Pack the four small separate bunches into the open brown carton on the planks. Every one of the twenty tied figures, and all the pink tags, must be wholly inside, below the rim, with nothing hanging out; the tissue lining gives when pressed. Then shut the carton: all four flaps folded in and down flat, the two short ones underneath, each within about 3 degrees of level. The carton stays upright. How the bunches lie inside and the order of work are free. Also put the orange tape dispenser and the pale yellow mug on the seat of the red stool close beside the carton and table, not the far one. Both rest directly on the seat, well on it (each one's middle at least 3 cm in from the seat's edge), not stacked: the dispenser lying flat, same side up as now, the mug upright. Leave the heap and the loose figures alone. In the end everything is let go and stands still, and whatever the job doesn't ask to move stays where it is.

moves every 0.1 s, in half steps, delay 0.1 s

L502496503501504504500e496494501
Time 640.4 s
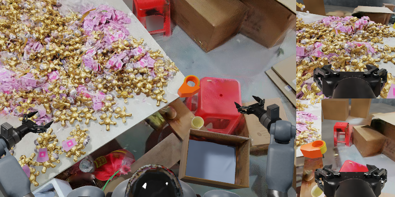C568 R622800375474561575595501532103e621764231 L364799355542560568586498449104e386768231

L505488511502512516500e481480504
L512478523502524533500e464460508
L522468531503536549500e449438514
L536464536503550559500e438418520
L550468533501560566500e434398528
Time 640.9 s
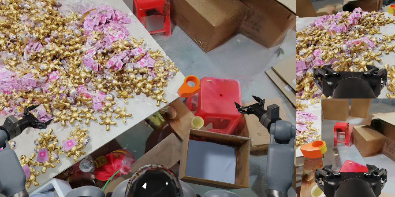C568 R622800375474561575595501532103e621764231 L367794360537570561571521433104e378758233

L562474525500570569500e436382531
L575488508497578568500e444370535
L577506487493584566500e455360540
L578522461487588561500e467354543
L569536436481586553500e481354546
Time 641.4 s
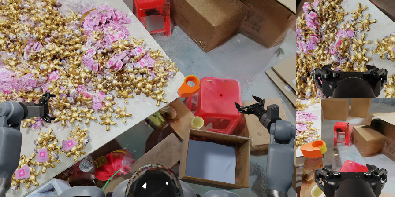C568 R622800375474561575595501532103e621764231 L383790363522589540493542409104e365726242

L553542413475582545500e495358545
L539546393468578538500e508368549
L514538379466570534500e516378543
L504528386467558526500e524394540
L496522395468544518500e525416531
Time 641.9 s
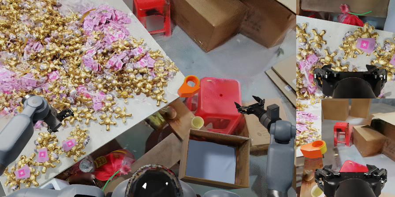C568 R622800375474561575595501532103e621764231 L394800339504600507426508433104e364693254

L491512418477530512500e521440522
L494506450486518508500e514464512
L498502480495506503500e506486505
L501500494
hold
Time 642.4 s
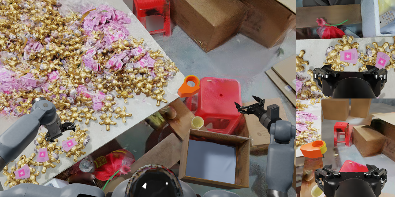C568 R622800375474561575595501532103e621764231 L392802325496600493415493448104e368682258

hold
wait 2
L502524486496500498492
L506548474494500495492
L506558474497498495494
L502548486
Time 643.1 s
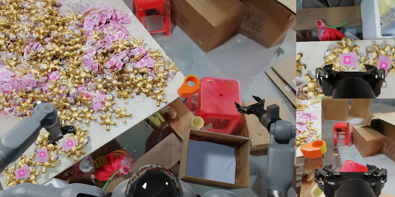C568 R622800375474561575595501532103e621764231 L393807322497600491415493448098e367683259

L503540490e500510514
L504522495e504498517
L498518497
L499520498
L500520497
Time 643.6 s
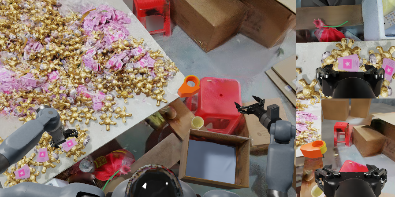C568 R622800375474561575595501532103e621764231 L393815320498600491415494448096e367686260

L500518500
L500516500
L499516498e504494512
L499516498e505492514
L495512496
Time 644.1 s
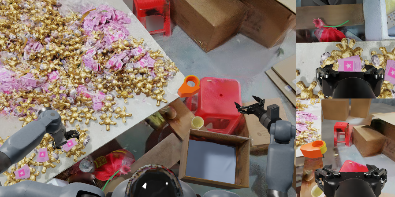C568 R622800375474561575595501532103e621764231 L394820320499600491415494448096e367688263

L498506497500500500460
L498502501500500500460
L501502502500500500460
L501500502500500500460
L500500500500500500460
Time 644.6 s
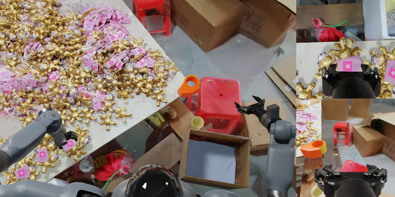C568 R622800375474561575595501532103e621764231 L393821319498600491415494448075e367687264

L500500500500500500460
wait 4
L500474500497490495490
L502448499494480492490
L493426507494474492490
L493418505494472492490
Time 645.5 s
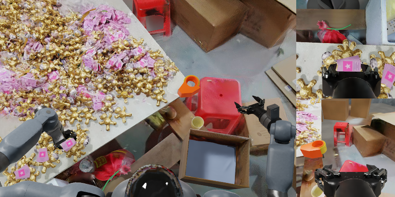C568 R622800375474561575595501532103e621764231 L395814318504599487420496440075e368684261

L490412507494470492490
L492412506494470492490
L490412507496470491490
L493412505496468488490
L500412507498468487490e509470461
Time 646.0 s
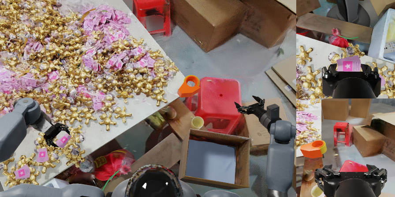C568 R622800375474561575595501532103e621764231 L395793319519597484440498420075e372671256

L507414507498470487490e508478460
L521420509499472481490
L526422506499474478490
L535430507500476476490
L540436508500478476490
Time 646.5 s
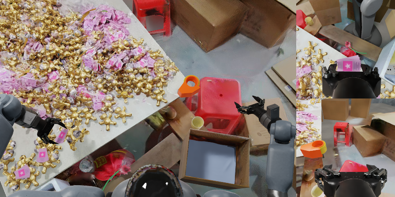C568 R622800375474561575595501532103e621764231 L400774320537592488461504408075e375664249

L540446508500480476490
L537454508501484477490
L518476504501492487490
L504492502
hold
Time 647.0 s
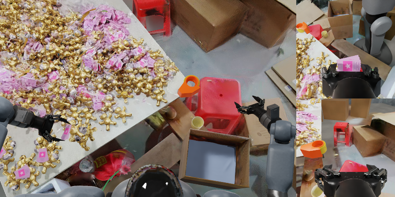C568 R622800375474561575595501532103e621764231 L409761321556583495476510403075e376663244

hold
hold
hold
hold
hold
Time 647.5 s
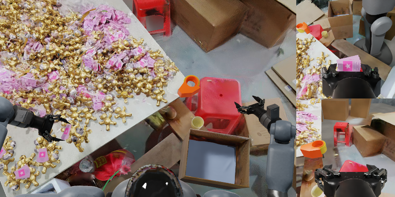C568 R622800375474561575595501532103e621764231 L409761322556583495476510403075e376663244

hold
hold
hold
hold
hold
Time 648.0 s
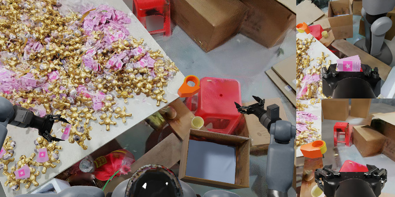C568 R622800375474561575595501532103e621764231 L409761322556583495476510403075e376663244

hold
hold
hold
hold
hold
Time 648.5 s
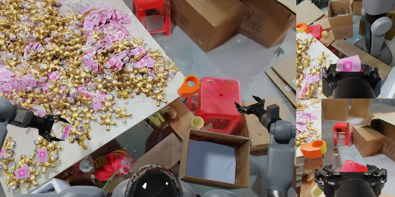C568 R622800375474561575595501532103e621764231 L409761322556583495476510403075e376663244

hold
hold
hold
hold
hold
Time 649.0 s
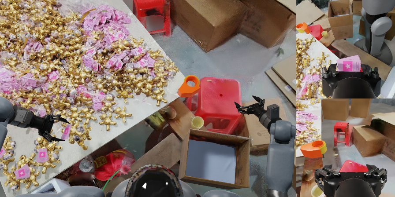C568 R622800375474561575595501532103e621764231 L409761322556583495476510403075e375664244

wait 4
L527504507504504492490
L555506512508508484490
L571506510510512480490
L573504509512514482490e473552497
L573502506513512483490e473558493
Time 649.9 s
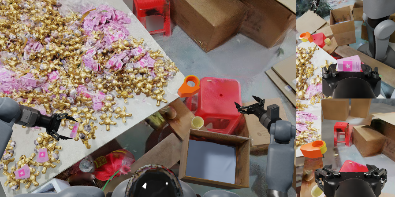C568 R622800375474561575595501532103e621764231 L420762324564577496473518406075e372669244

L578496506513510481490
L576496502512510482490
L575498498511512485490
L575496498512512486490e480558497
L576496497511510485490e479566498
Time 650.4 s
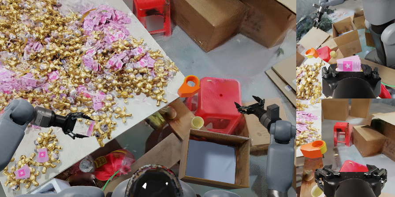C568 R622800375474561575595501532103e621764231 L438761325574567498468532411075e367681244

L578494496510510486490
L575498491509510489490
L575494491509510489490
L575496488507508490490
L575494488507508493490
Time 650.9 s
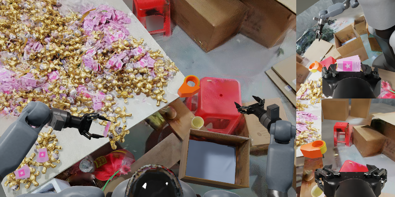C568 R622800375474561575595501532103e621764231 L456760325581559497466543417075e363696245

L576494485505508494490e492586513
L574492484505508494490
L575492481507508495490
L575492481507508495490
L574490479507508495490
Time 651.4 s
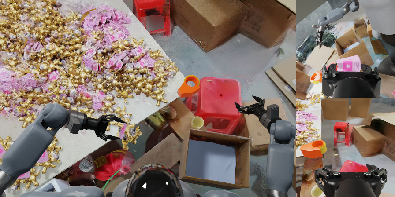C568 R622800375474561575595501532103e621764231 L474760322583555496463549421075e363716249

L572490480505508497490
L573492478503508498490e522580538
L574492476503508498490
L573492478504508499490
L571492479504506499490
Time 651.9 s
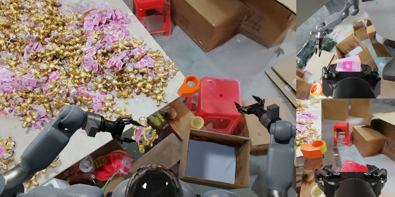C568 R622800375474561575595501532103e621764231 L490758318584554493461552424075e367735257

L571492479504506499490
L573492478502508499490
L573492478502508499490
L570494482503506500490
L569494480503506500490
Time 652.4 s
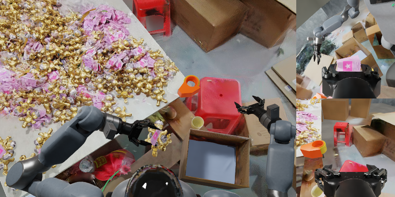C568 R622800375474561575595501532103e621764231 L508757314584554490457553427075e376749271

L572492480500508500490
L572492480500508500490e548514567
L570494484e547508565
L568496485501504502490
L570496484501506502490
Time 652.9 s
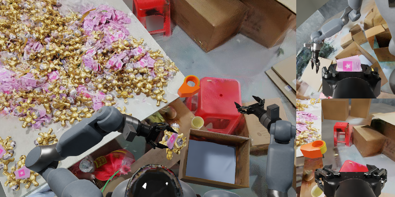C568 R622800375474561575595501532103e621764231 L528755309583555486453553429075e390756289

L569496487
L568496488501504502490
L569498487
L571500489501504502490
L571502489500504503490
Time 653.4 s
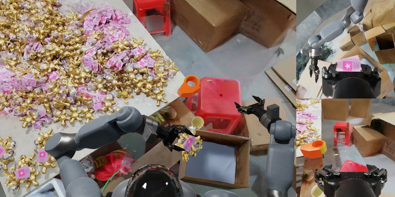C568 R622800375474561575595501532103e621764231 L546754306581556484450553431075e407758303

L570502492
L570504492
L569510493501500502490e562490535
L569512493e559488531
L565520495500500503490
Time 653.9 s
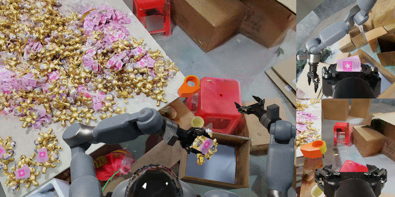C568 R622800375474561575595501532103e621764231 L564755303580557483448552432075e423758312

L565528495
L559538497
L555544495497498502490
L553550494e535504504
L553552494497498502490e532502504
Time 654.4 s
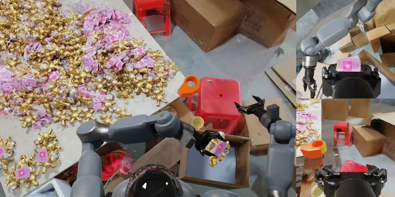C568 R622800375474561575595501532103e621764231 L579763302579558482448550431075e436760315

L546556496500496503490
L546556496500496503490
L544560493497496502490
L544558496
L538562495497496502490e524510495
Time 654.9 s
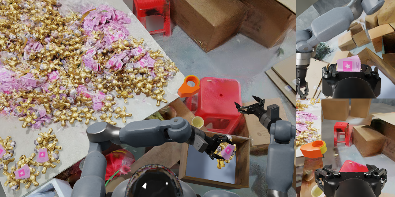C568 R622800375474561575595501532103e621764231 L591777301579559484449548429075e445763314

L534564496497494502490e521508495
L526570496498496504490
L522572496498496504490
L513572498498496504490
L508572497496496505490
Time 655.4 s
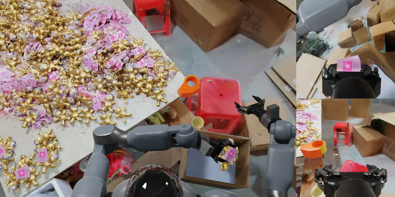C568 R622800375474561575595501532103e621764231 L599794300578561486451545425075e449767311

L503572498496494505490
L502572499498494504490
L499574496499496506490
L497574500497496507490
L493572497497496507490
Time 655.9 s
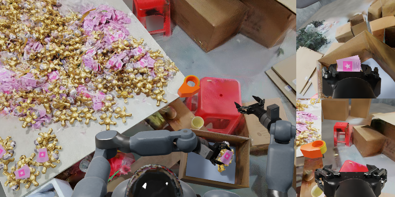C568 R622800375474561575595501532103e621764231 L599812300575564488453541422075e450772306

L489574498497494507490
L488570497497496507490
L486560498497496507490
L488548501499496506490
L492530499
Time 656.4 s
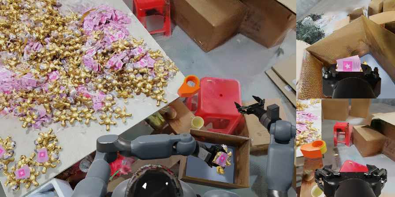C568 R622800375474561575595501532103e621764231 L597826300573568489454537420075e450775303

L493526500
L493526500500500503490
L490530500
L492524499500498503490
L493520497
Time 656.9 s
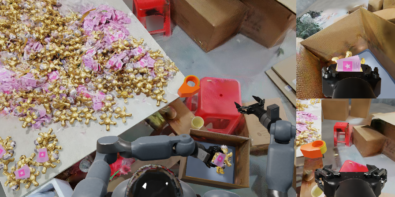C568 R622800375474561575595501532103e621764231 L596832300571569489454535419075e450776301

L492520499500498503490
L493520500
L493520500501500504490
L494516499
L497508500
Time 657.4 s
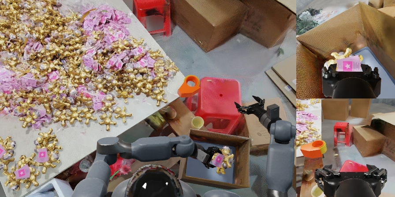C568 R622800375474561575595501532103e621764231 L595837300570571490454534418075e450777300

hold
hold
hold
hold
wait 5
L499500498500500500514
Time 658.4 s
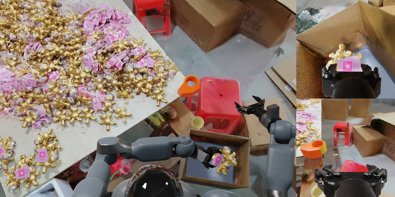C568 R622800375474561575595501532103e621764231 L594837300569571490454534418075e450777300

L500500500500500500509
L500500500499500498507
hold
hold
hold
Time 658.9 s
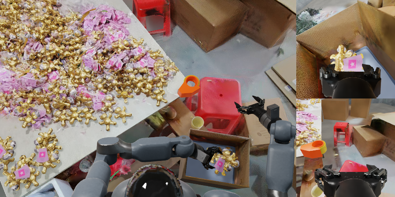C568 R622800375474561575595501532103e621764231 L595837300570571490453534418083e450777301

L495482503512506499500
L492464503523514498500
L492446499531520495500
L489442495533522494500
L485442496533522494500
